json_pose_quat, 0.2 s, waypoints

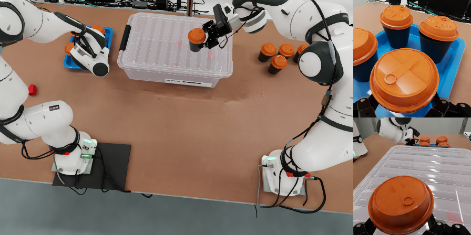R 560 -52 226, -16 80 -57, 98 19 0, 81. L 548 551 53, 68 44 -59, 55 -84 0, 81. Camera -202 -2 1038, 37 2 -93, 9 -100 1
{"right": {"position": [0.560, -0.052, 0.226], "rotation": [0.356, -0.566, -0.684, -0.293], "gripper": 0.081}, "left": {"position": [0.548, 0.551, 0.053], "rotation": [0.129, -0.853, -0.255, -0.437], "gripper": 0.081}}

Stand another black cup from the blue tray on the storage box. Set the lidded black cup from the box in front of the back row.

{"right": {"position": [0.560, -0.052, 0.225], "gripper": 0.072}, "left": {"position": [0.549, 0.550, 0.054], "rotation": [0.132, -0.850, -0.253, -0.443], "gripper": 0.072}}
